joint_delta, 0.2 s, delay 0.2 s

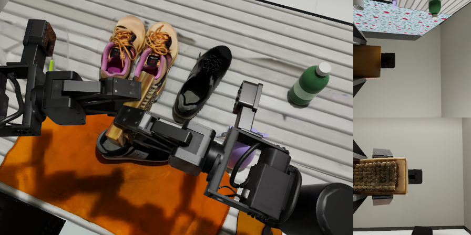R joints -44 -43 64 -133 -148 8 -12, 281 130 392, 7 100 3, 0 3 -100, 46. L joints 61 77 49 -135 158 32 -7, 319 136 392, 36 -93 -4, 0 -4 100, 46. Camera 163 16 826, 32 11 -94, 33 -94 0

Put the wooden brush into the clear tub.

R501499501499502500500540 L500500500500499500500454
